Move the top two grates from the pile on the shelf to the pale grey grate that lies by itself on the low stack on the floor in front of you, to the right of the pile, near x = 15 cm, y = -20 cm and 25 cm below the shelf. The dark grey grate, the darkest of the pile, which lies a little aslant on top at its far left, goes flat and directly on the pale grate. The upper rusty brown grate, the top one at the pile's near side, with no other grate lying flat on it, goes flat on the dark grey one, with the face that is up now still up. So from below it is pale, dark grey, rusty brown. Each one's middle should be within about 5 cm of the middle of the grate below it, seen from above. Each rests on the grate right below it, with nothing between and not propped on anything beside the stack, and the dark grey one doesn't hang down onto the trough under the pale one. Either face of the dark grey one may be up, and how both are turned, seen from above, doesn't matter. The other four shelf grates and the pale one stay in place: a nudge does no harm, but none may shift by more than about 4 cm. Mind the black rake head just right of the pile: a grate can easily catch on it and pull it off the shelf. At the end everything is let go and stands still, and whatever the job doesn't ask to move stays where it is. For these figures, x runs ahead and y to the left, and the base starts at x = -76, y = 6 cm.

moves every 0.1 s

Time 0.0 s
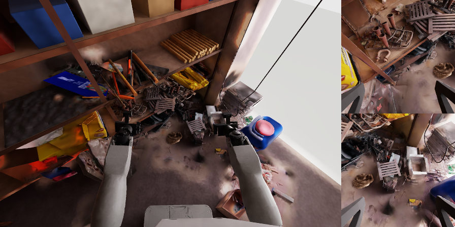C555 R581685359503563578599489505089e578651208 L438682360488561578599516502089e450651208 E500555

R499503499 L503508498 B500500499 E500501
R498505499 L506514498500502500500
R497508497501501501500 L510526495500503499500
R497508497 L513534493499504499500
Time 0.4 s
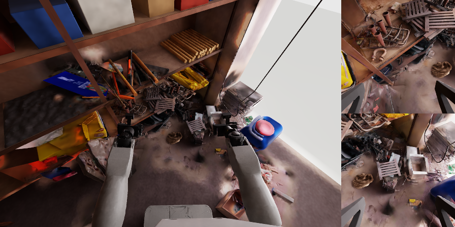C555 R581687359503563578599489505089e578651208 L441688359491561579599515500089e451651207 E500555

R497508497 L511530494
R497511495500502501493 L511529494500503500500
R497511496501502501493 L512529495501503499500
R494512495 L513533494500503499500
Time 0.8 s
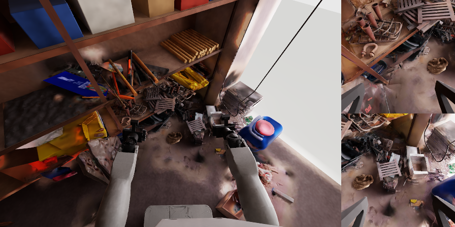C555 R580690358504562578599490503082e576651207 L445701356495561579599514495089e451651205 E500555

R496509495 L508523495
R497509495500502501500 L509522496499503500500
R496511496501503501500 L512524497500504500500
R494515495501502501500 L513533495500504500500
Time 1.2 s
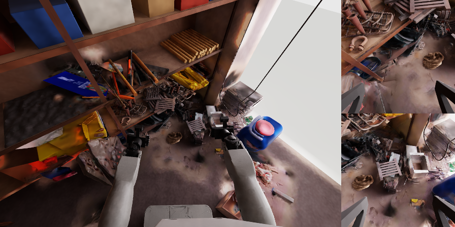C555 R579694358505561579600490501082e574651206 L450713353499562578599513491089e452651205 E500555

R495512495 L507521498
R496512494501501501491 L507520498500502500500
R496512495502502501491 L511523499501503499500
R494516494501503502495 L515531498500504499500
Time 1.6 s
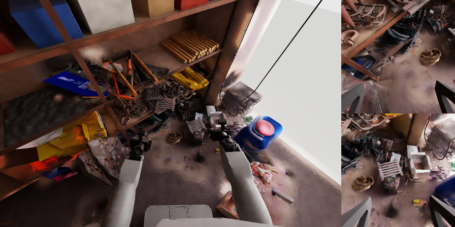C555 R577698356506560580600491499073e571651205 L454723350503563578598512487089e452651205 E500555

R495513494 L510521498
R495512495 L509519500500502500500
R496513495501502501500e501500497 L512521501502503500500
R495516494501502501500e500500496 L513530499501503499500
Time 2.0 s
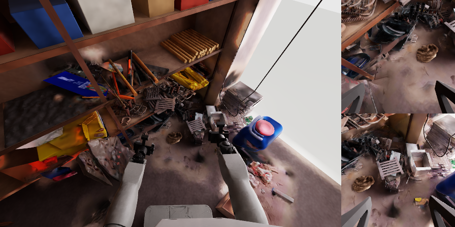C555 R575703355508559580600492496073e569651205 L458734348506563578598512483089e454651208 E500555

R495512495 L511521498
R498511495501502501491 L511520499500502499500
R498512496502503501491 L512522501501503500500
R495517494501502501495 L514530500500504500500
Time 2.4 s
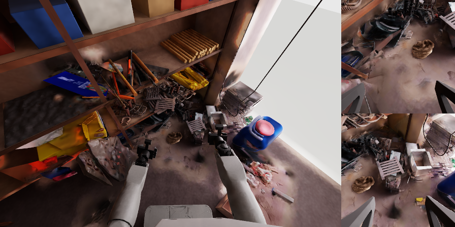C555 R575708354509558581600493494063e569651204 L462745345509563577597510480089e455651212 E500555

R494513494e502500497 L511520500
R495511494500501501496e503500497 L511519501500502499500
R496513495501502501500 L512522501501503499500
R500515495502503501500 L515530500500504499500
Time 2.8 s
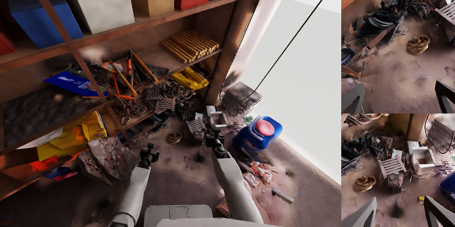C555 R572713352509557581600494493060e568651204 L466756343513564576597509476089e458651218 E500555

R498512495 L511518501
R495510496501502501495 L511518502500503500500
R494513495501502501495e501500500 L513522503502503500500
R493516495501502502500e502500500 L515530501500504499500
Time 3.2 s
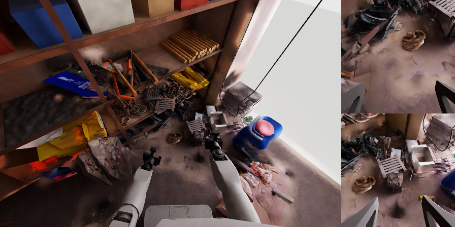C555 R570718351510557582599496490055e567651204 L470767340517564575596508472089e460649227 E500555

R495511496 L513518503
R501508498501502500495 L513516506501502499500
R500509498502503500495 L514521505502503499500
R496513497 L516532501500504500500e514506543
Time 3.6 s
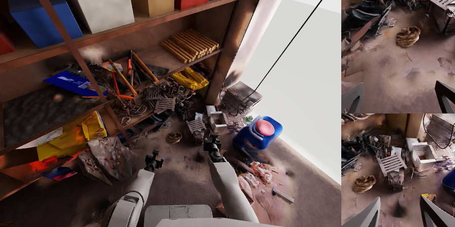C555 R570721350512556582599496488050e567651204 L474774338520564574595507469089e464647239 E500555

R495513497e504518495 L514521505
R496515496501501502500e506521494 L511522505501502500500
R497514495 L511524502500502500500
R504511496 L508522504501502500500
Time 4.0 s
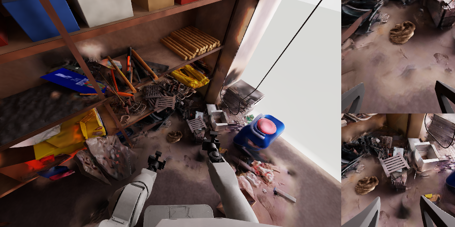C555 R570716353511554583599498488050e572650206 L483776339522565572594506466089e473642253 E500555

R500514495500502500500 L511522505501502499500
R499510496 L508518501501502499500
R499508497e505514496 L507513501
R498508497500501501493e506517495 L509518498500502500500
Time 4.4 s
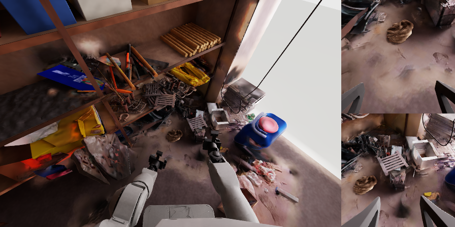C555 R566715350512555583599498486050e568652202 L479778337524564573593505465089e469644251 E500555

R499506498500500501493 L508515500
R502509497 L512522498500503500500
R501508497 L510517500501502499500
R500510496501501500500 L512522498500503499500
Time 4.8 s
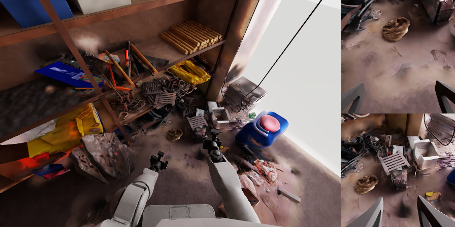C556 R564716345512554583599499487043e569658196 L482784331526565572592505462089e470650246 E500555

R500508497 L508518499501502499500
R499507497 L505512501
R499508497 L509517498500502500500
R500505498e506516496 L508515500
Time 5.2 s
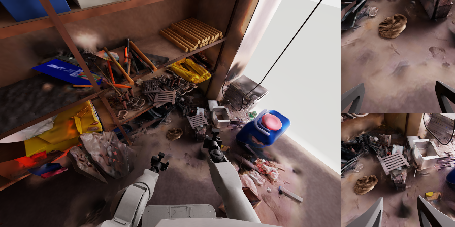C555 R567706349513554583599499486043e572652198 L487779334528565571591505460089e473644249 E500555

R499506497500501501500e506522495 L512522499500502499500
R500507497 L509517500
R502508497 L512523498500503499500
R501507498 L509518500
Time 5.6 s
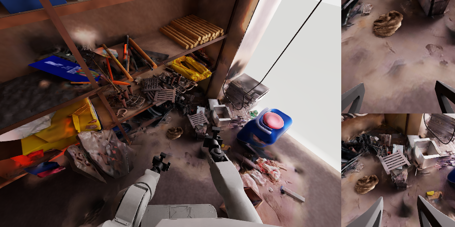C555 R562701351512554583599499486043e569652200 L486779336530565570591504458089e469644252 E500555

R501506498 L506513501
R501505498 L509518498500502500500
R502502498 L508515500501502499500
R502502498 L512523497500503499500
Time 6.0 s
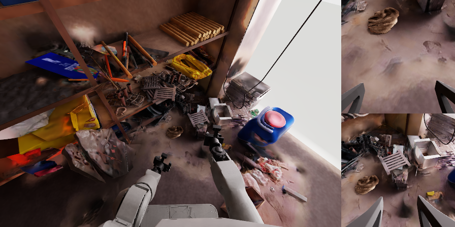C555 R570693349513554583599500485043e576649197 L496776333533565569589503455089e477642250 E500555

R502505498 L508519499501502499500
R501504498 L511523497500502500500
L508518499501502499500
R500497500 L507512501
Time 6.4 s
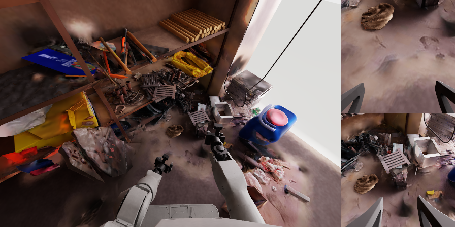C555 R565690350512554583599500486043e572651198 L494778333534565568589502454089e474643251 E500555

R500498500 L509517498500502500500
R500497499 L508515501
R500498500 L511522499500502500500
L509517501501502499500
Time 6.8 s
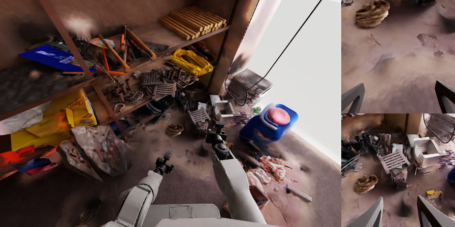C555 R567684348512554583599499486043e574651195 L498779330536565567587502452089e476644248 E500555

Re505524500 L511523498500503500500
Re505520500 L508518500501502499500
R500498500 L505513500
R500498500 L508518498499501500500
